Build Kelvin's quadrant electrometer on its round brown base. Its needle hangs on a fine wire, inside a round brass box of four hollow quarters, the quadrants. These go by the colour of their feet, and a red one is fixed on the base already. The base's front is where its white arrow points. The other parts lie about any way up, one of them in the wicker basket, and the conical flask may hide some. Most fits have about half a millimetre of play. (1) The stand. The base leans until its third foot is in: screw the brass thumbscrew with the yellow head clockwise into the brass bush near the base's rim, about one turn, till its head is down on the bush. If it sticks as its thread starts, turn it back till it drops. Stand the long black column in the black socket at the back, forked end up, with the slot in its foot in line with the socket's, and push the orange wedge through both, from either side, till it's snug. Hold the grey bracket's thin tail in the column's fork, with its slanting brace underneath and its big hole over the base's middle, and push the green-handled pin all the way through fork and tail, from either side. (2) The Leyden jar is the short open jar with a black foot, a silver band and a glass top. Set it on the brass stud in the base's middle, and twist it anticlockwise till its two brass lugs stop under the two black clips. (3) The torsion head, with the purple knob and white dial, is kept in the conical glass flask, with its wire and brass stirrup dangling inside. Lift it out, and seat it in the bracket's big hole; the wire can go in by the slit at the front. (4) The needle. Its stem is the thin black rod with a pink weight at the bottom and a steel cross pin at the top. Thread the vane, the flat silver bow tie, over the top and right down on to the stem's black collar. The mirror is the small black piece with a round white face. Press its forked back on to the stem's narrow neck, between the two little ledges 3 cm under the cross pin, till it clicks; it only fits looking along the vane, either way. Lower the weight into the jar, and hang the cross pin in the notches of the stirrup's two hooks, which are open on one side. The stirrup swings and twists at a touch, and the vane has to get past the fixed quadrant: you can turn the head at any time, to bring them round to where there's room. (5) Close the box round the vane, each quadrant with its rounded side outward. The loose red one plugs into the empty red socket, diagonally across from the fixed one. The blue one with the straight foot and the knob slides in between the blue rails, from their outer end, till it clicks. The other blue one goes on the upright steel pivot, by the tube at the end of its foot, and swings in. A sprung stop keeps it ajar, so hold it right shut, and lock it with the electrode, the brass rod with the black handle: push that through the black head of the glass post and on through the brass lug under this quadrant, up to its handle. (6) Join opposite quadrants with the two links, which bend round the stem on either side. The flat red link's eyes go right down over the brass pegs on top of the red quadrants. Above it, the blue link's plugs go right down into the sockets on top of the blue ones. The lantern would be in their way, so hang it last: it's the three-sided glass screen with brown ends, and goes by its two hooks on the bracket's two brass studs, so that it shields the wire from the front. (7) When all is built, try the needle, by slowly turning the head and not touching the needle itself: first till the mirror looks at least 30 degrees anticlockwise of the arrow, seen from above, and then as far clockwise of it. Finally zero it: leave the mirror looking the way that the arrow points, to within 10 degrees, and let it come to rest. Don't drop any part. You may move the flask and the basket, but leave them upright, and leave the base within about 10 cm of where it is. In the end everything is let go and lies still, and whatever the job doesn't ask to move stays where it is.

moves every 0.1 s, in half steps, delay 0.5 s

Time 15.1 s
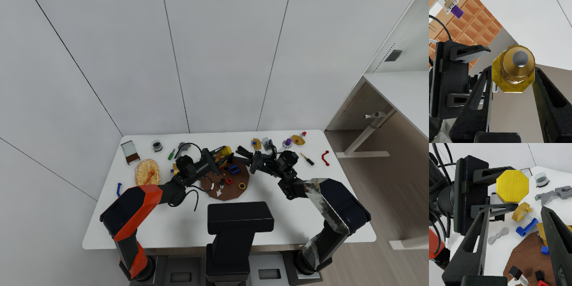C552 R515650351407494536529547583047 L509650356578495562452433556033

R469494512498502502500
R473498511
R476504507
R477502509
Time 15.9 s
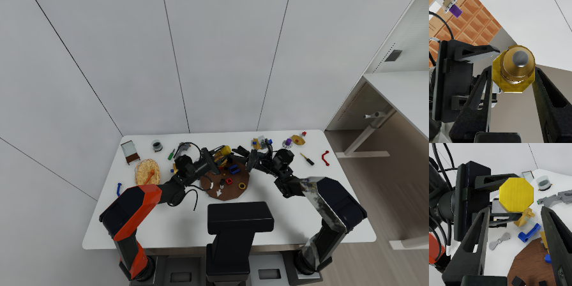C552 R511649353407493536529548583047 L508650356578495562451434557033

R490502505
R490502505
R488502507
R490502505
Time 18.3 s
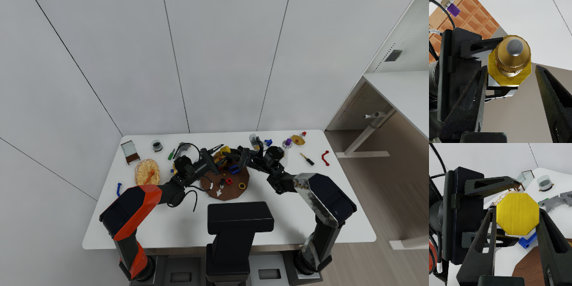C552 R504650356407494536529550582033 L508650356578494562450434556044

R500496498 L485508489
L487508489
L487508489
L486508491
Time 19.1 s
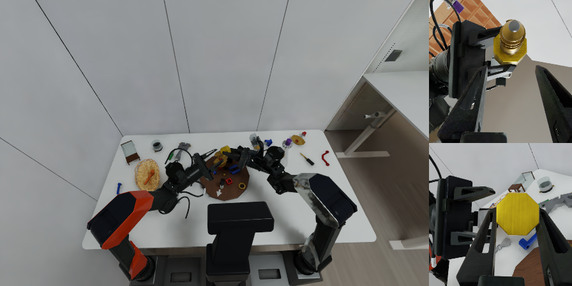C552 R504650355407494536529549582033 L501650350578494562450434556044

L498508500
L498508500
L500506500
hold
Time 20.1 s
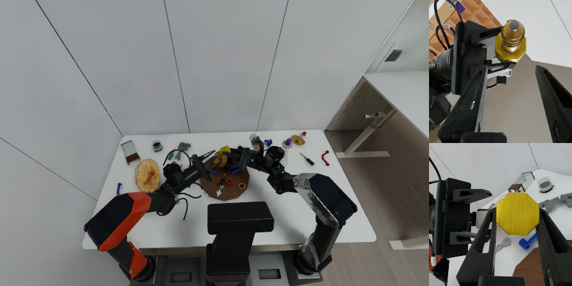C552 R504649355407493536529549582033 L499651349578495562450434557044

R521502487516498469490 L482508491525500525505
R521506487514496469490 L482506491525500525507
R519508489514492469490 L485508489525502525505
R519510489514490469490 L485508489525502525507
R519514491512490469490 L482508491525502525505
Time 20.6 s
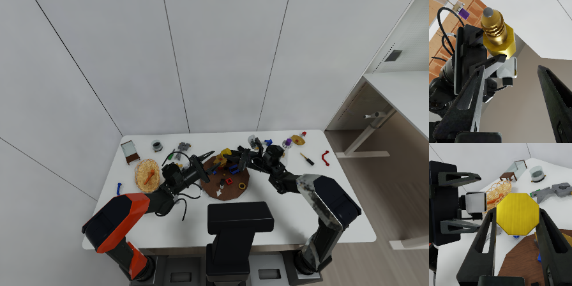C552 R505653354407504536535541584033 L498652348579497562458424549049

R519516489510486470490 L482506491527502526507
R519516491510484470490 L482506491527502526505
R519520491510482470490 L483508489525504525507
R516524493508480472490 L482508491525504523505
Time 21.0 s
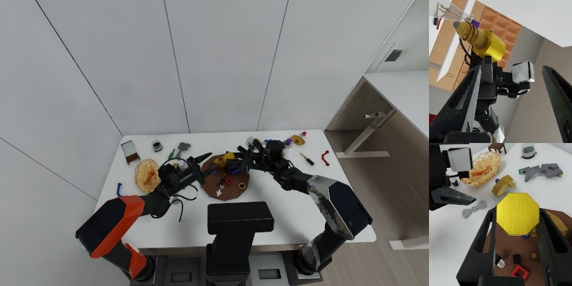C552 R508657352409523533538523589033 L495653346580500561475409533057

R516528493505478474490 L482506491525502523507
R516530493503476474490 L482508491525502523505
R518534493501474476490 L483506489527504524507
R516534493501472478490 L482508491527504524505
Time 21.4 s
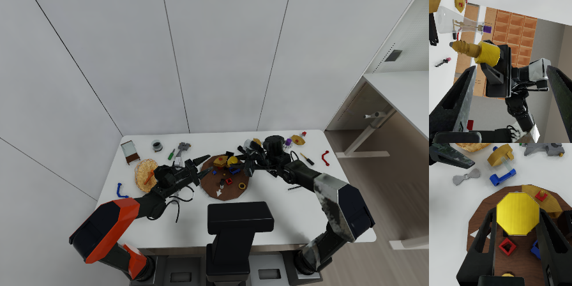C552 R512661349413541526532507595033 L492654344581503559493401514065

R518536493499472480490 L482508491525504523507
R516538493497470482490 L482508491525504523505
R516540493495468484490 L483508489527506524507
R516542493495468486490 L483508489527506524505
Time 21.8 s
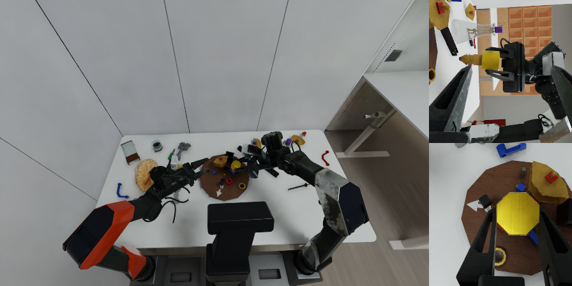C552 R515665345418556515515496599033 L489655342581506558511401494073

R518542493493466490490 L482508491527504524507
R518542493490466491490 L482506491527506522505
R518544493488466495490 L482506491527506522505
R516546493488466497490 L480508491527506524500
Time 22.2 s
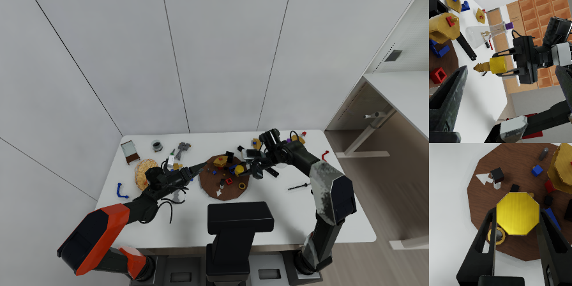C552 R519670342425566499492491599033 L486657340582508556527407474082

R512550499488480497490 L483508489527506522500
R506554502490490497490 L482506491527506522500
R502552500492496500490 L482508491527506522500
R502548498492500500490 L482506491527506520500
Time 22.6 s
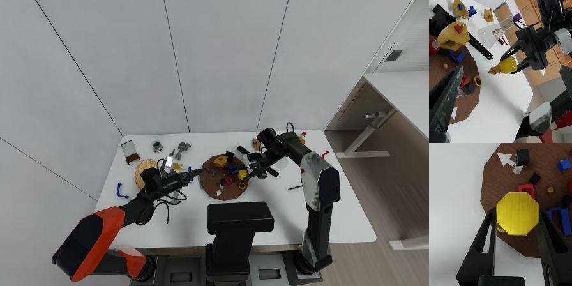C552 R522675339432570481466492594033 L483658338583511554540421454089

R502530498 L483508489527508522500
R502512496 L481508489527508522500
R502504498 L480506491527508520500
L482508491527508520500
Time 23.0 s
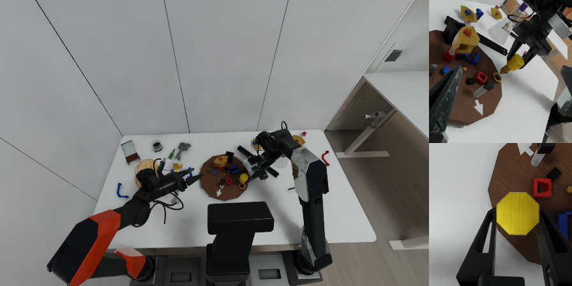C552 R524682338436570470453495588033 L480659336584513553548437439091

L482508491525506517500
L484506491523506515500
L488506493517504513500
L488506495515504513500
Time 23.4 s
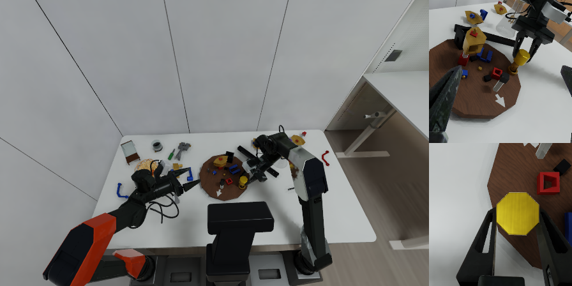C552 R524688339436570469453497588033 L476660334585515550552462423091

L488506493519506513500
L488504493519506511500
L492504498510502507500
L496502500
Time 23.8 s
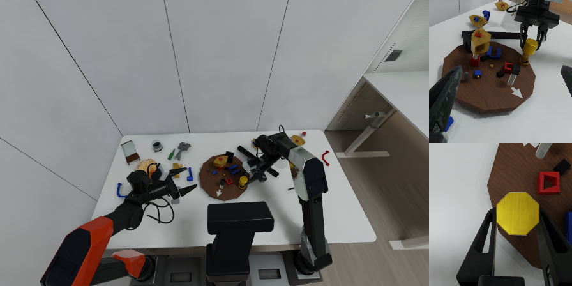C552 R525688339436570468453497588033 L473661332586517549551484416091

hold
hold
hold
hold
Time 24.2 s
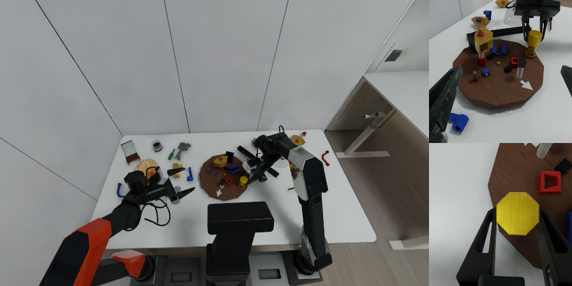C552 R525688338436570468453497588033 L472662331586518548549498413091

R500500498
R500502496500498498490
R498504498
R498508500
R498512502
R498514500
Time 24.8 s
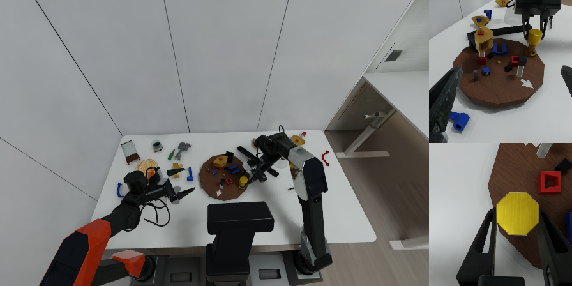C552 R525688338436570468453498588033 L471662331586518548549499413091

R500510500
R500506500
R500504500
hold
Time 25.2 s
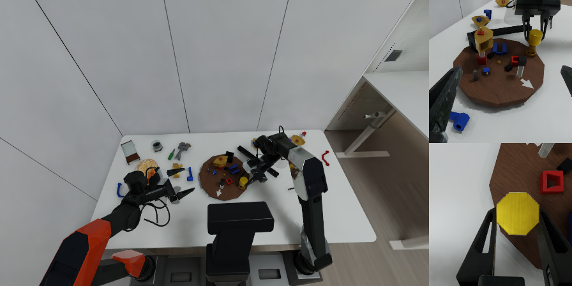C552 R525689338436570467453498588033 L471662331586518548549499413091

hold
hold
L493500516500510500500
L488500527500518500500
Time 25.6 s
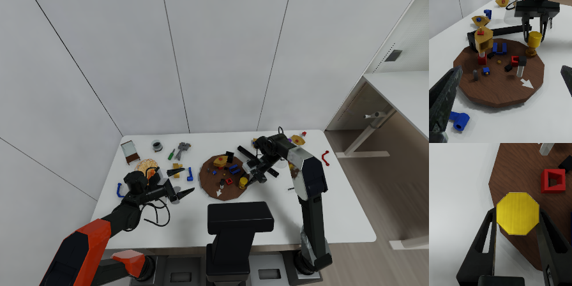C552 R525690338436569467453498588033 L471662331586518548549499413091

L486502539498514500500
L490504530496508500500
L491502524498508500500
L493502518500510500500
L493502520498508500500
L493502518498508500500
L493502518498510500500
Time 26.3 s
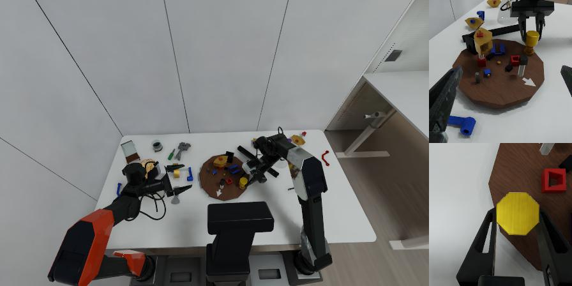C552 R525690338436570467453498588033 L469662334590518539540500408091

L493502520498510500500
L495502518498506500500
L497502510
hold
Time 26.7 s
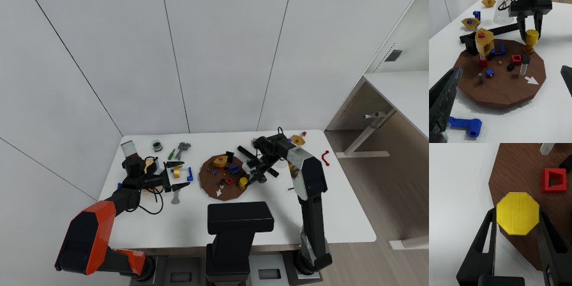C552 R525690338436570467453498588033 L468662337592518534534500406091

hold
hold
R500510500
R498518500
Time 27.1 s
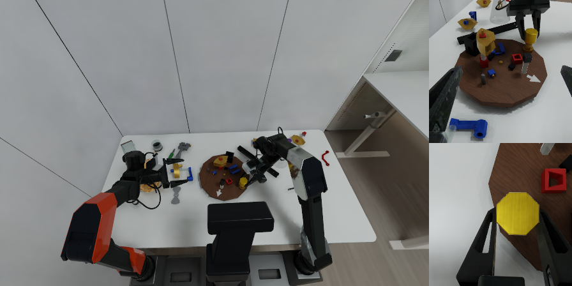C552 R525690338436570467453498588033 L467662340594519528529500404091

R500518500
R500514502500514500490
R502510504500524500490
R502500502502532502490
R500496502502538502490
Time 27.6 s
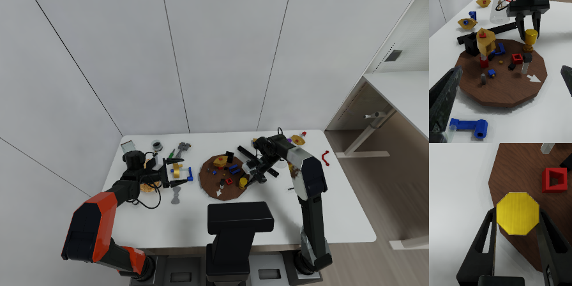C552 R525691338436570467452498588033 L467662340594518528528499404091

R500496500504538502490
R500496500506538500490
R500498500506538500490
R500498500506538500490
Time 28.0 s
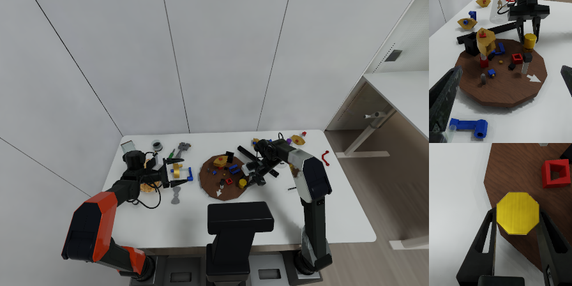C552 R524694338433569473462499593033 L467662340594518528528499404091

R500498502504538500490
R500498502504538498490
R500498502504538498490
R500498502504538500490
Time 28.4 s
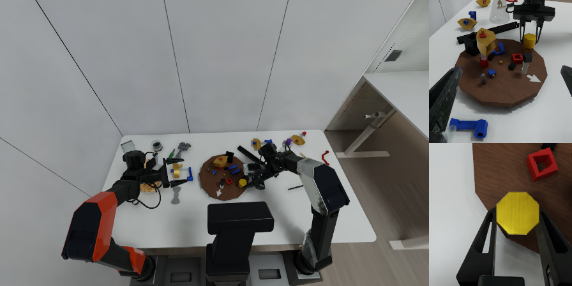C552 R524694339428569492489500599033 L467662340594518528528499404091

R500498502502538500490
R500498502502540500490
R500498502502540500490
R500498502502538500490
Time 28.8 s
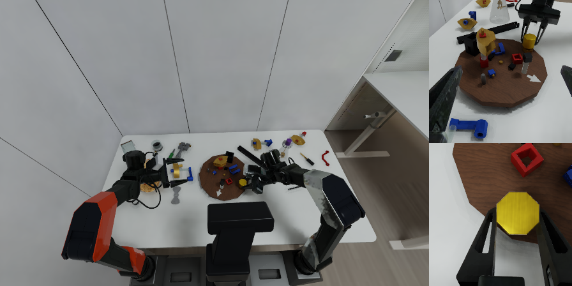C552 R524694339428569510514500599033 L467662340594518528528499404091

R500498502502538500490
R498498502502540502490
R498498500502540502490
R498498500500538500490
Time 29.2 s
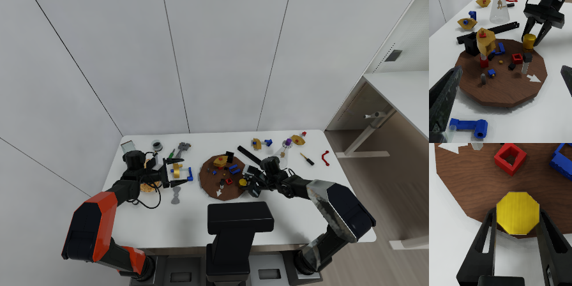C552 R524694340434569529540501591033 L467662340594518528528499404091

R498498500500538500490
R498500500500538500490
R498500500500538500490
R498500502500538500490
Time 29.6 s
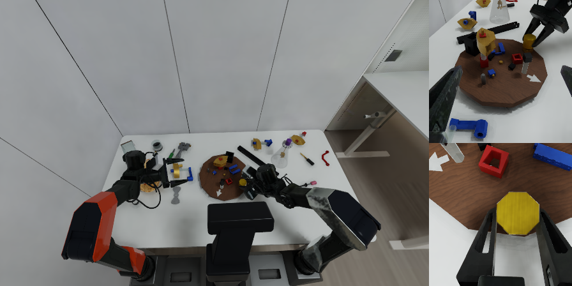C552 R524694340446569548567501574033 L467662340594518528528499404091

R498500502500538500490
R498502500498538500490
R498502500498538500490
R498500502500538500490
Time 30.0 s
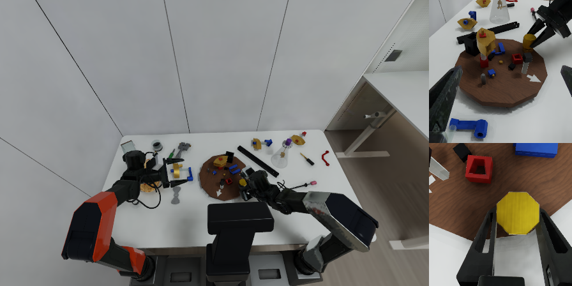C552 R525694341461569561585501553033 L467662340594518528528499404091

R498500502500540500490
R498500502500540500490
R498502502498540498490
R500502502498540498490
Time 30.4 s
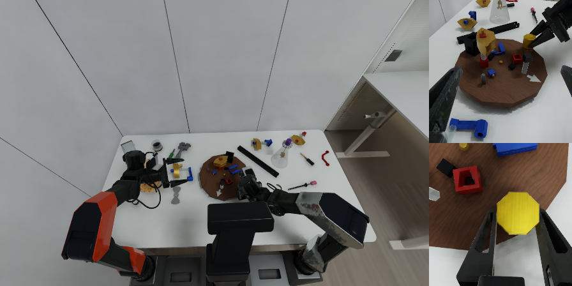C552 R525695341478569569596503527033 L467662340594518528528499404091

R500502502500538498490
R500502502500540498490
R500502502500540498490
R500502504500540498490
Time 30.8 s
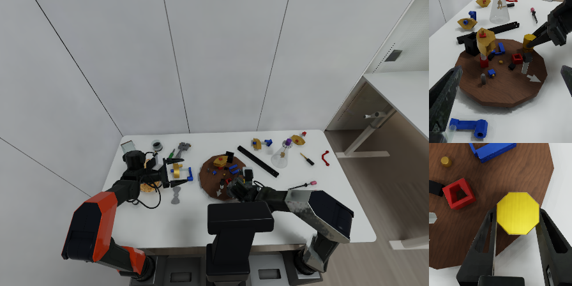C552 R526695341498570572600504499033 L467662340594518528528499404091

R500502504498540498490
R500502504498540496490
R500502504500540496490
R502504506500540496490
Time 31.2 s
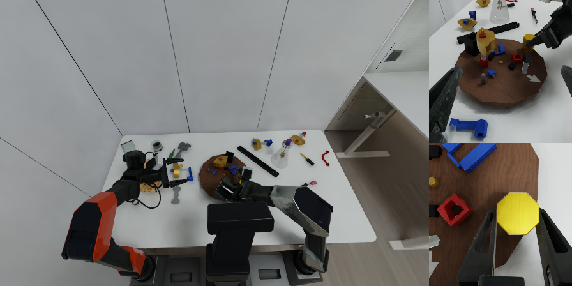C552 R526695341517571569596504472033 L467662340594518528528499404091

R502502506500522496490
R502502506500506496490
R502500504
hold
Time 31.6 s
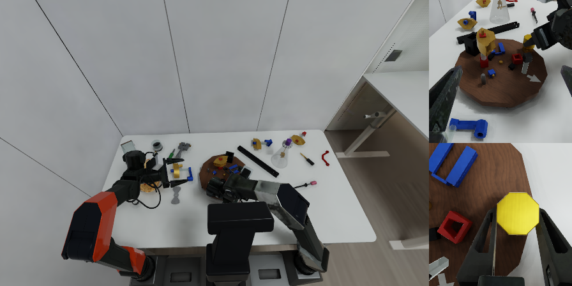C552 R527695341535572560584504446033 L467662340594518528528499404091

R502498504
R502498504
R502498504
hold
